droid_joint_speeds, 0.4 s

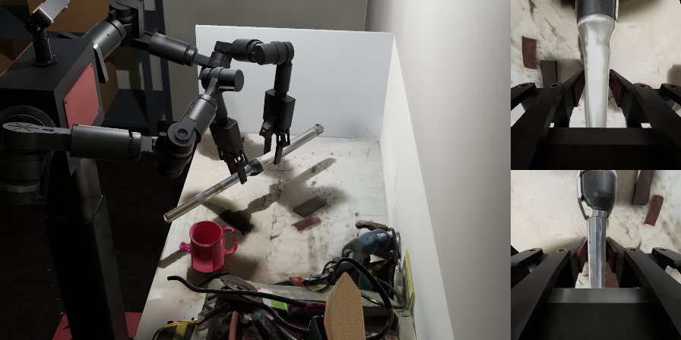R joints -9 88 42 -63 55 96 21, 447 68 132, 20 11 -97, 77 -63 9, 28. L joints 10 80 -55 -52 -63 109 76, 540 182 136, -9 -7 -99, -77 64 3, 38. Camera 660 -1506 1269, -8 81 -57, 99 10 0

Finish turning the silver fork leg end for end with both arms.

[-0.07, 0.06, -0.04, 0.04, -0.08, -0.08, 0.12, 1.00, 0.05, 0.04, 0.05, 0.10, 0.03, -0.10, 0.16, 1.00]
